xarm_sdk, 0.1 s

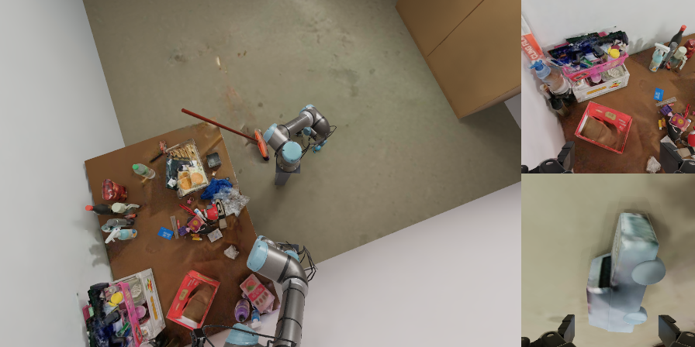R -119 -812 90, 61 -15 -78, 24 97 0, 87. L 370 529 1496, 46 0 -89, 1 -100 0, 87. Camera 162 122 2456, 1 -19 -98, -100 -5 0
right.set_servo_cartesian([-118.8, -812.1, 90.1, 179.9, 39.0, 166.1])
right.set_gripper_position(848)
left.set_servo_cartesian([369.7, 528.9, 1496.1, 179.9, -27.7, 0.4])
left.set_gripper_position(849)

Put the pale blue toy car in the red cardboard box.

right.set_servo_cartesian([-116.2, -814.3, 54.0, 180.0, 39.0, 165.1])
right.set_gripper_position(850)
left.set_gripper_position(850)
